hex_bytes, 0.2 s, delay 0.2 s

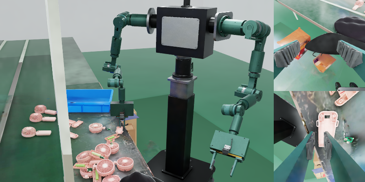R -97 868 1711, 0 100 0, -100 0 -4, 19. L 365 746 1045, -41 66 -63, -84 0 54, 80. Base. Camera 911, 0 34 94, 100 0 0

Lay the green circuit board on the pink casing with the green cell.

78AA167B28067FA8B8779800800800800800800000800800800
